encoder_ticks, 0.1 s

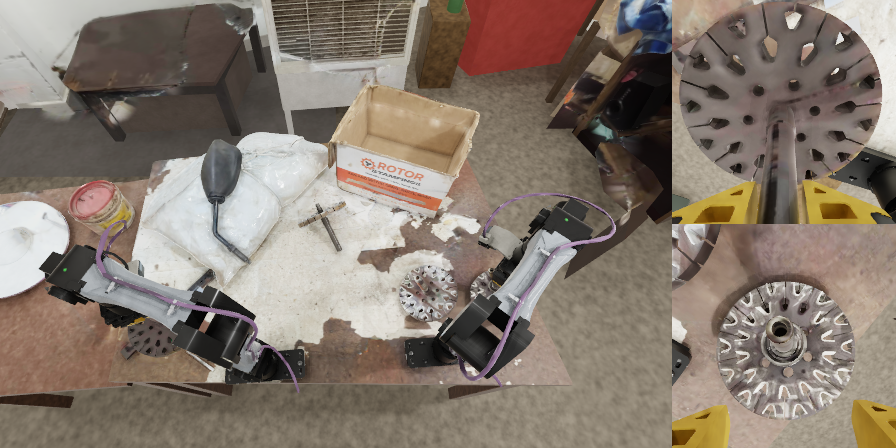R joints -48 70 69 -83 -3 -90, 140 -374 192, 11 -4 -99, 66 -74 10, 56. L joints 65 85 86 -90 -1 44, 100 451 218, -1 3 -100, 36 -93 -3, 17. Camera -146 46 976, 49 -3 -87, -8 -100 -2
1501,2843,2830,1107,2010,1023,56,2787,3010,3027,1022,2037,2550,17

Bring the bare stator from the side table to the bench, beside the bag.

1501,2843,2830,1107,2010,1023,56,2712,2961,2963,983,2034,2439,0
